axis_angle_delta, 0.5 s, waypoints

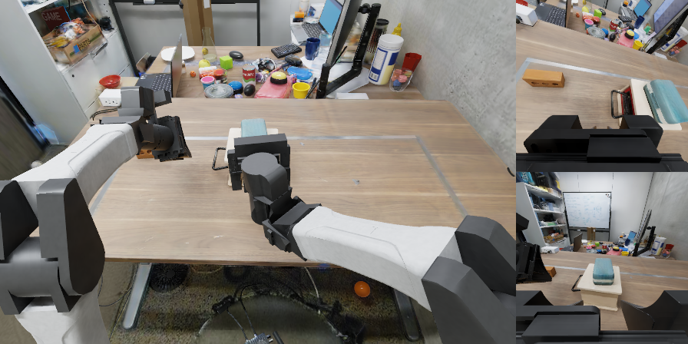R 451 37 171, 98 12 -16, 13 -99 2, 74. L 531 235 131, 72 -19 -67, 2 -96 28, 22. Camera 13 24 621, 69 2 -73, 2 -100 -1

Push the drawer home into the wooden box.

right position: 0.1 0.0 1.1; rotation: 0.64 -0.77 0.00 2.1; gripper: 7.4
left position: -0.2 0.2 0.2; rotation: 0.00 -0.13 -0.99 0.5; gripper: 2.6
